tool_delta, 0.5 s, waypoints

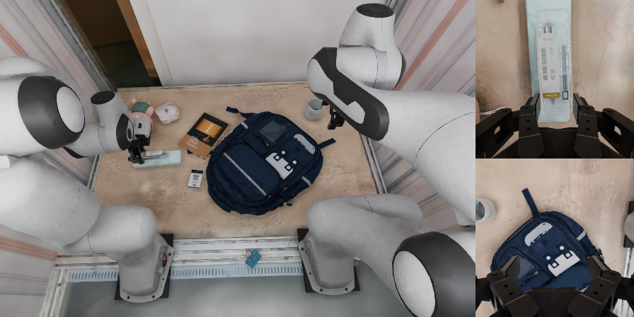R 260 639 499, 0 100 0, 3 0 -100, 85. L -402 888 508, 0 100 -2, 6 -2 -100, 39. Camera 951, -2 88 48, 100 2 0

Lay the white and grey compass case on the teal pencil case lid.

R500500500 L507493512503501500461
